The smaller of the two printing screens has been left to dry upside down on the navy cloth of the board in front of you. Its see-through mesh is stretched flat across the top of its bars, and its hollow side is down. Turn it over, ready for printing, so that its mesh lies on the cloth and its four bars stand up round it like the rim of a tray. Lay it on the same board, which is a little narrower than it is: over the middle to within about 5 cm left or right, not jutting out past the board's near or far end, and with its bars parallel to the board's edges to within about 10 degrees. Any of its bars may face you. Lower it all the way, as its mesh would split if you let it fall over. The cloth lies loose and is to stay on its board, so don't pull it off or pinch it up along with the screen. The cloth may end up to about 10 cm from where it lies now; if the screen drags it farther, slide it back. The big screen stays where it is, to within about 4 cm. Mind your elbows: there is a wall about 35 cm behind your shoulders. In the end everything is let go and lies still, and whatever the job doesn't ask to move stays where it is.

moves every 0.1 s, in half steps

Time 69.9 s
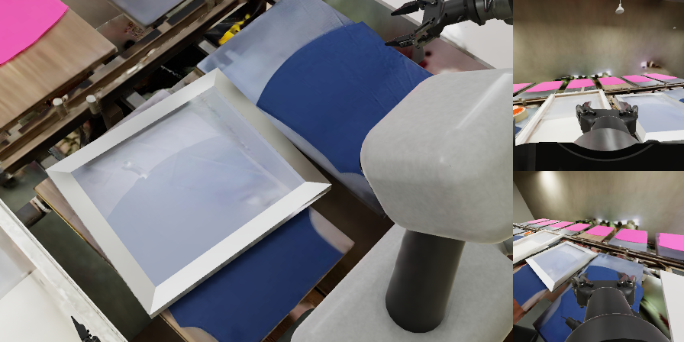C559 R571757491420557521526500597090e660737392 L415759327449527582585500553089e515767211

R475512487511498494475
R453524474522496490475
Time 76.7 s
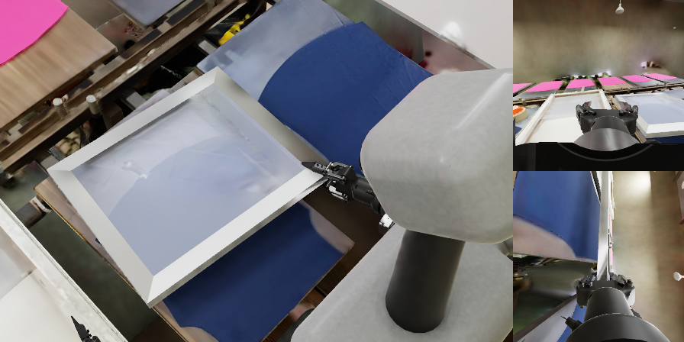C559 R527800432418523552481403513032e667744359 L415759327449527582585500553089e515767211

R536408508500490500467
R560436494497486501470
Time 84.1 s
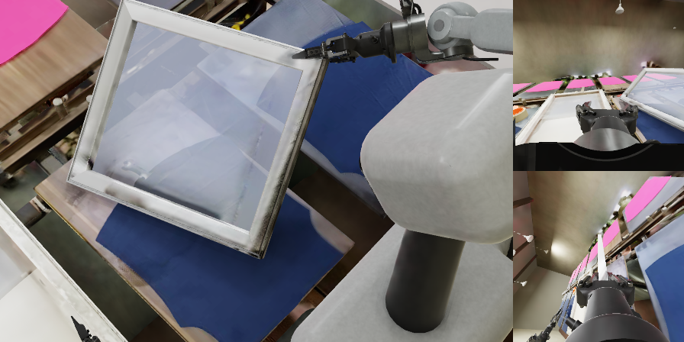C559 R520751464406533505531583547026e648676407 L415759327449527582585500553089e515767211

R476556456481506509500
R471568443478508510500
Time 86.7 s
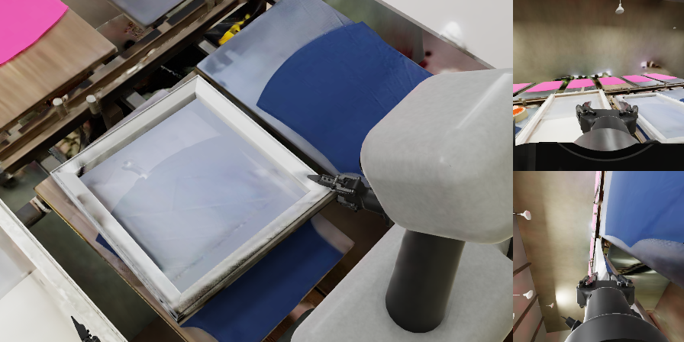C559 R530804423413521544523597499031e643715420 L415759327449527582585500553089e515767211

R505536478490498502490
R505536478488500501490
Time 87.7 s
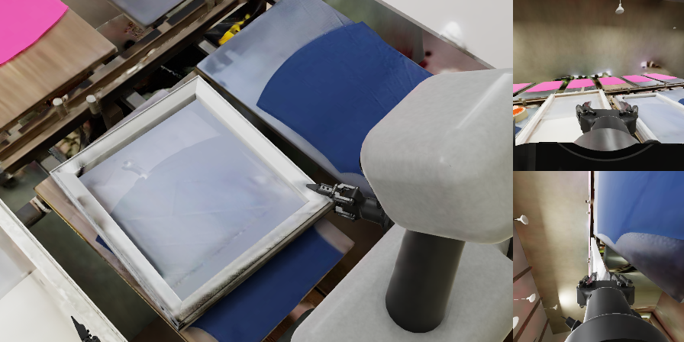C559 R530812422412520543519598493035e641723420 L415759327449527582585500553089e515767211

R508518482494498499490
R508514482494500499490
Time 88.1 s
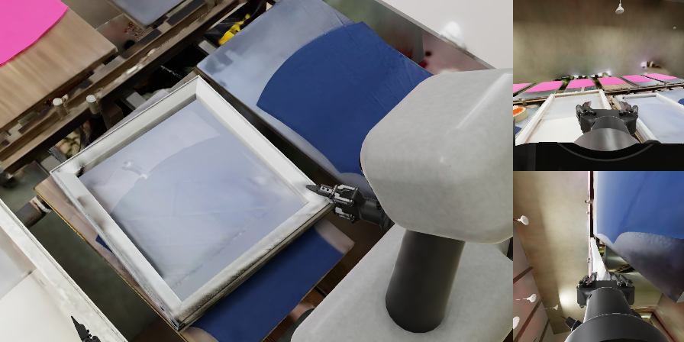C559 R530813422412520543519598493036e641724420 L415759327449527582585500553089e515767211

R507510484495498498490
R507510484494498499490
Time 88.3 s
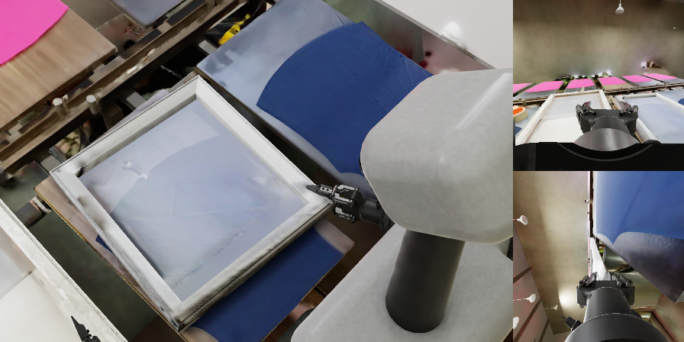C559 R530813422412520543519598493036e641724420 L415759327449527582585500553089e515767211

R507508484494498499490
R507508484
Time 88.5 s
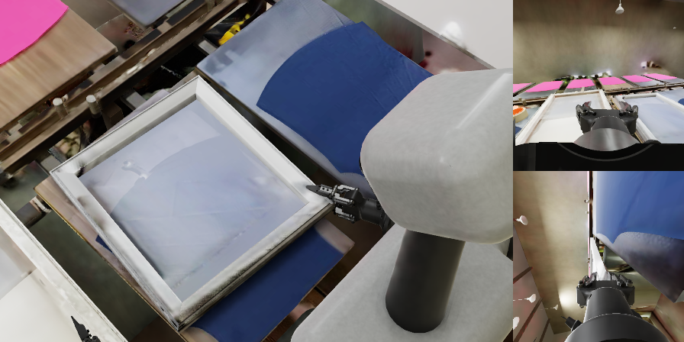C559 R530813422412520543519598492036e641724420 L415759327449527582585500553089e515767211

R507508484
R507508484
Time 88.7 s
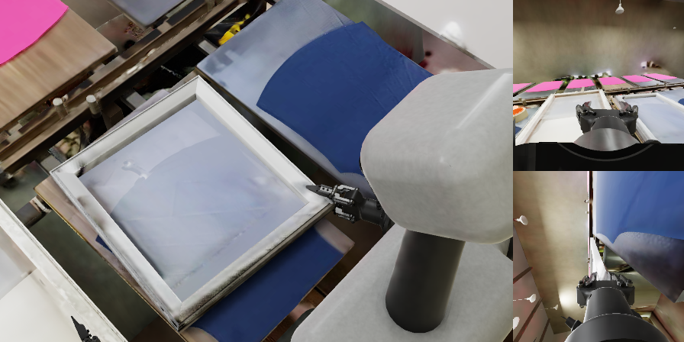C559 R530813422412520543519598492036e641724420 L415759327449527582585500553089e515767211

R507508484
R507508485
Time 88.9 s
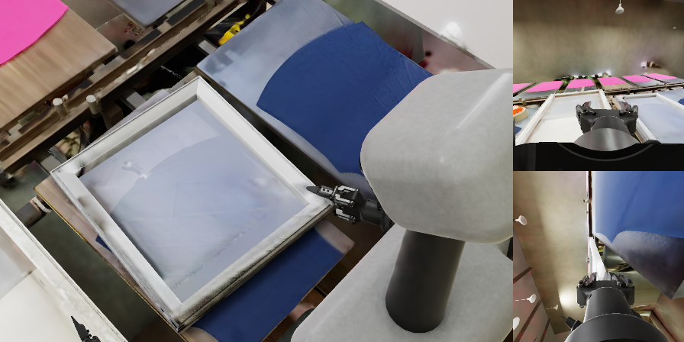C559 R530814421412521542519598491037e641724420 L415759327449527582585500553089e515767211

R505506489
R503504493
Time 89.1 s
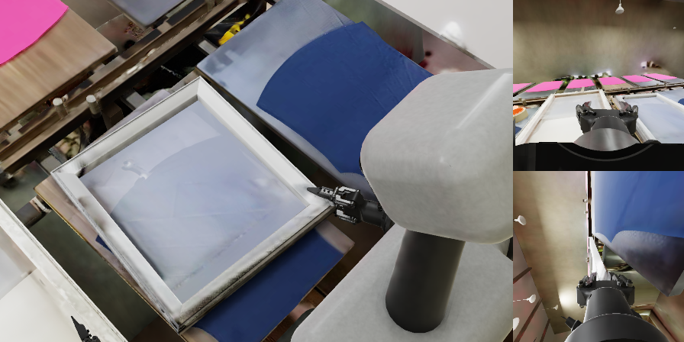C559 R530814421412521542519598491037e641724420 L415759327449527582585500553089e515767211

R503502493
R503502493
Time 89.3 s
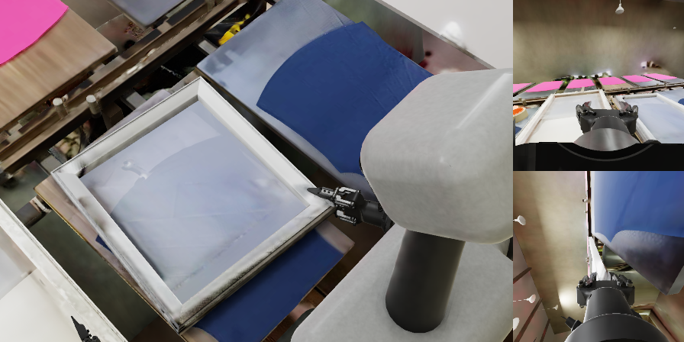C559 R530814421412521542519598491037e641724420 L415759327449527582585500553089e515767211

R502502495
R502502496
R502502496
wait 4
R506494492
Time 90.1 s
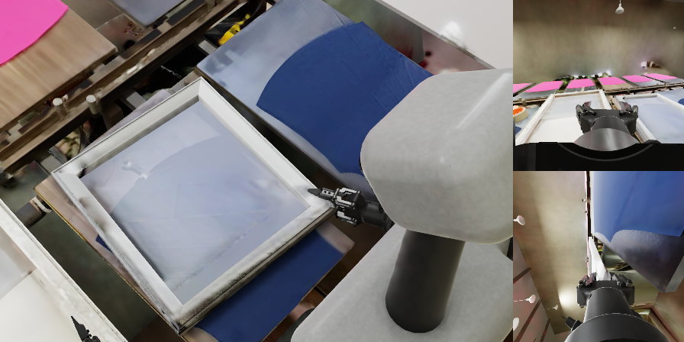C559 R531814420412522542520598490038e641724420 L415759327449527582585500553089e515767211

R511486485500496500490
R515486482500494500490
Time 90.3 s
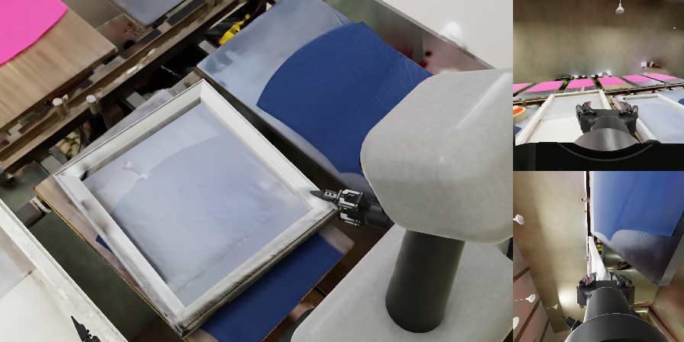C559 R533814418411523540520597490038e642722420 L415759327449527582585500553089e515767211

R511488485502494501490
R508490488502494501490
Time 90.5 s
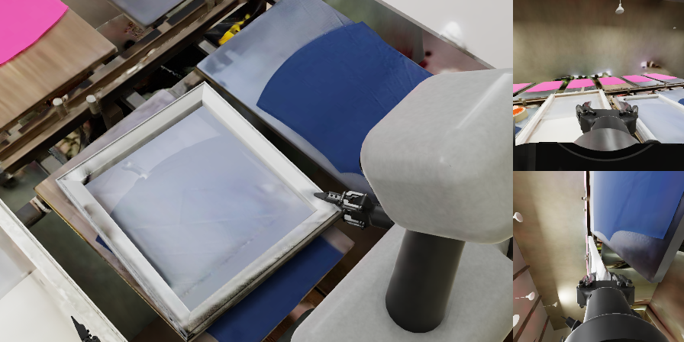C559 R534814417411523539521597490038e642721420 L415759327449527582585500553089e515767211

R501490492
R501496494501496503490
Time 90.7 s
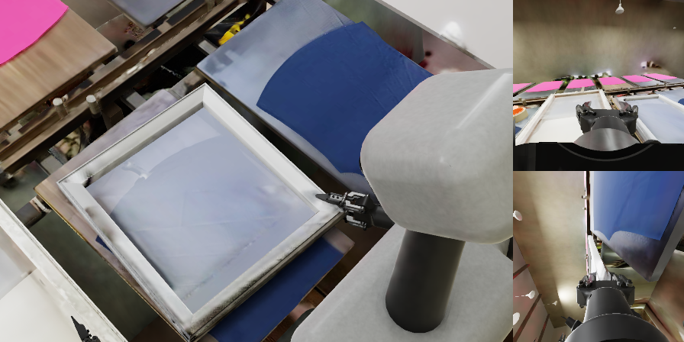C559 R535814416410523538521597491038e643720420 L415759327449527582585500553089e515767211

R499500493501494503490
R501504492501494503490
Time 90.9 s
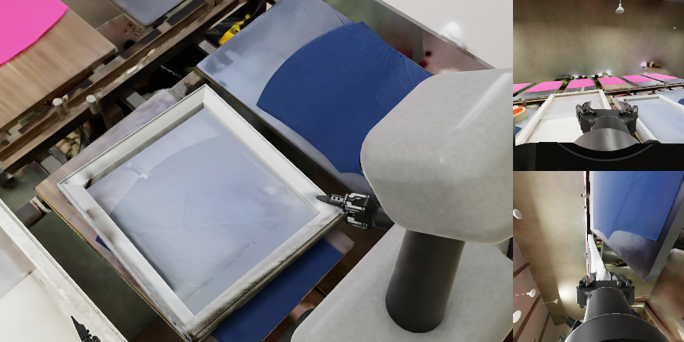C559 R535814416410523536521597491038e643720420 L415759327449527582585500553089e515767211

R501502494
R498500495
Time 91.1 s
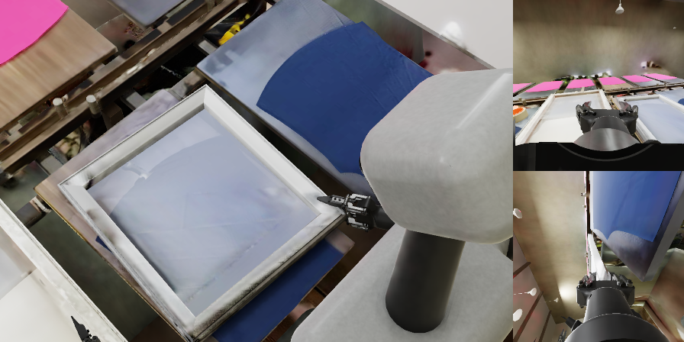C559 R536814415409522535521597491038e643720420 L415759327449527582585500553089e515767211

R496498498
R496498498
R496498498
R496498498
R496498498
R496498498
R496498498
R496498498
R496498498
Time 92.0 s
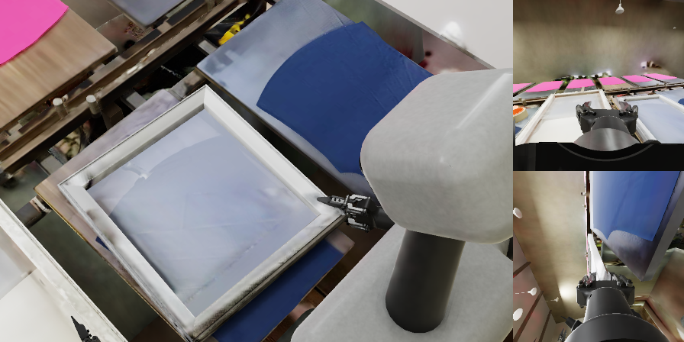C559 R536815415409522535521597491038e642721420 L415759327449527582585500553089e515767211

hold
hold
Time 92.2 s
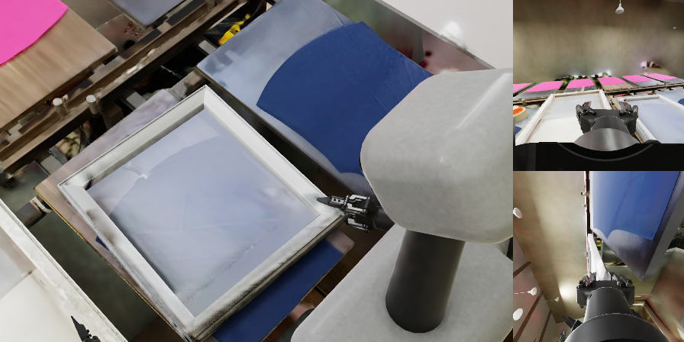C559 R535815415409522535520597491038e642721420 L415759327449527582585500553089e515767211

hold
hold
R499498502502500501524
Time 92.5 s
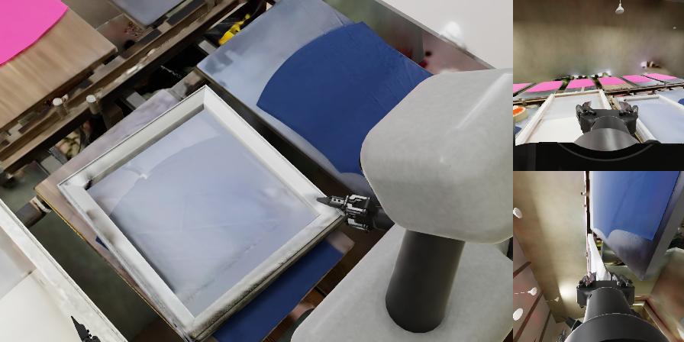C559 R535815415409523535521597491040e642721420 L415759327449527582585500553089e515767211

R499498502502500501524
R498494504502500501519
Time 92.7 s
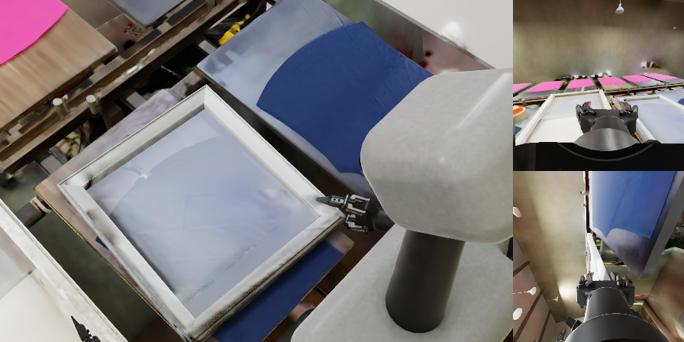C559 R535815414409523534521597491058e642721420 L415759327449527582585500553089e515767211

R499492506502500501506
R499492508
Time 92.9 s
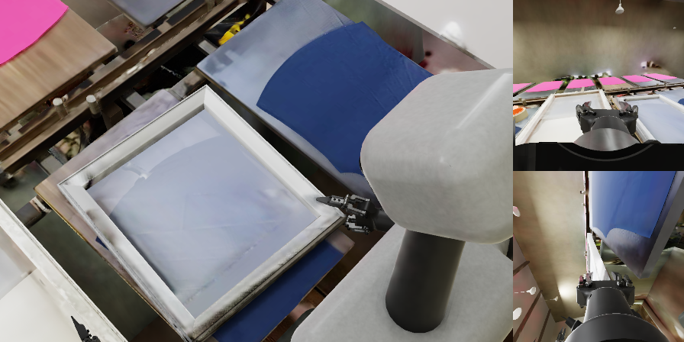C559 R536815414409523534521597491061e642721420 L415759327449527582585500553089e515767211

R499492508
R499492508
R499492508
R521492488
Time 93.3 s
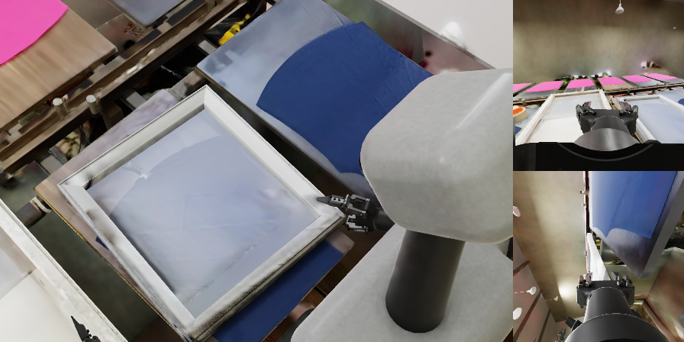C559 R536815414409522534521598492061e643721420 L415759327449527582585500553089e515767211

R543492469
R559502452
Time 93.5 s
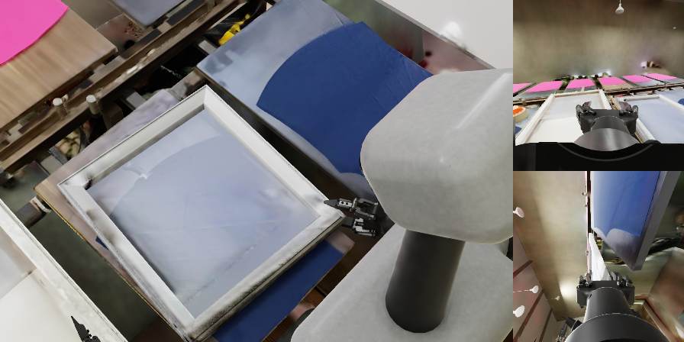C559 R541814410409521535520598492061e643721420 L415759327449527582585500553089e515767211

R559500452
R538500469
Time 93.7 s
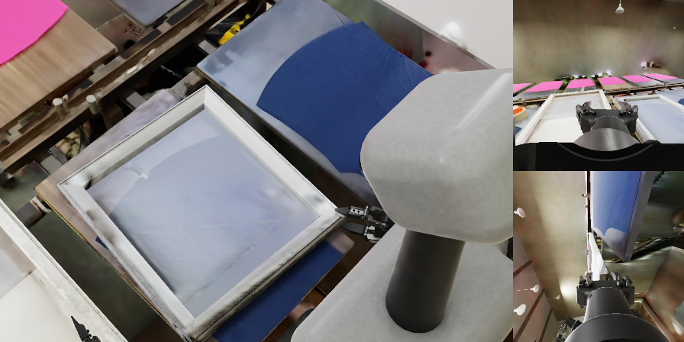C559 R546814406409522534520598492061e643720419 L415759327449527582585500553089e515767211

R538488474
R545470470
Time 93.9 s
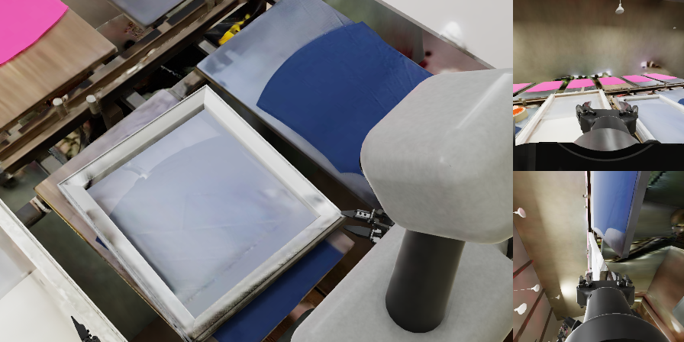C559 R549812403409521535520598492061e644719419 L415759327449527582585500553089e515767211

R540480474
R525454489
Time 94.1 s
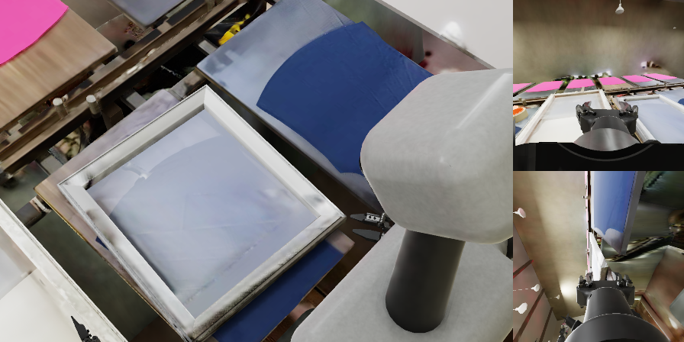C559 R553809400409522534520598491061e644716419 L415759327449527582585500553089e515767211

R517420497
R509398504
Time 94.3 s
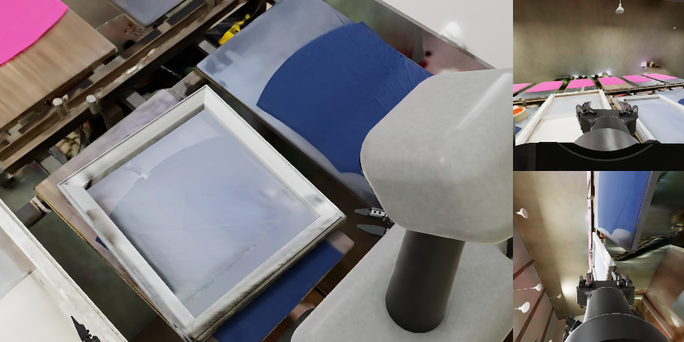C559 R554800400409522534520598491061e644708419 L415759327449527582585500553089e515767211

R504392511
R502434510
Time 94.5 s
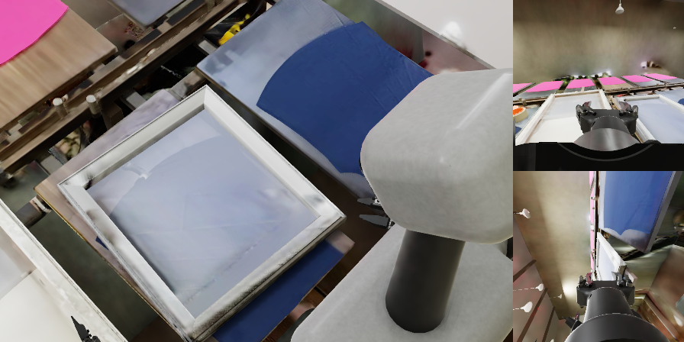C559 R554791401409522534520598491061e644698419 L415759327449527582585500553089e515767211

R503478508
R503498503
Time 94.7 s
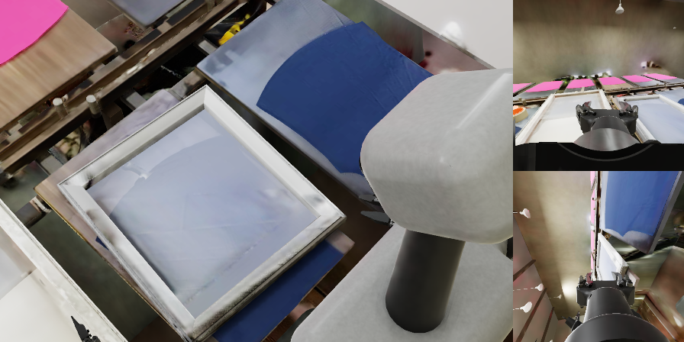C559 R554790401409522534521597492061e644696418 L415759327449527582585500553089e515767211

hold
hold
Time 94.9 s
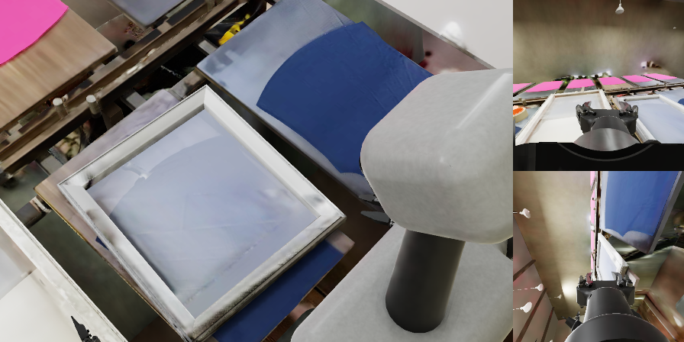C559 R554790401409522534521597492061e644696418 L415759327449527582585500553089e515767211

hold
hold
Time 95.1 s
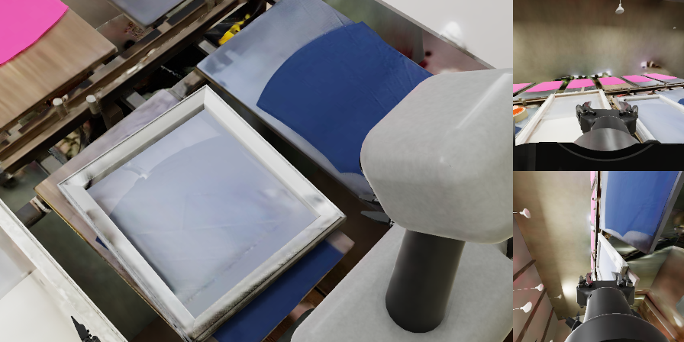C559 R554790401409522534521598492061e644695418 L415759327449527582585500553089e515767211

hold
hold
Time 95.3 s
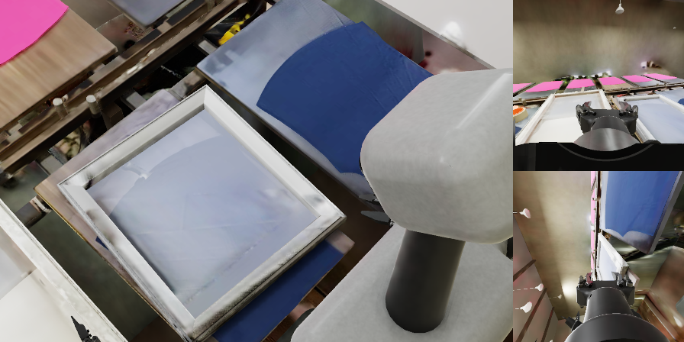C559 R554789401409522534521598492061e644695418 L415759327449527582585500553089e515767211

hold
hold
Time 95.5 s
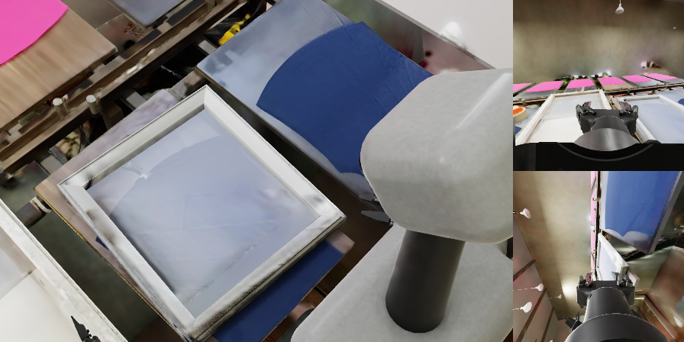C559 R554789401409522535521598492061e644695418 L415759327449527582585500553089e515767211

hold
hold
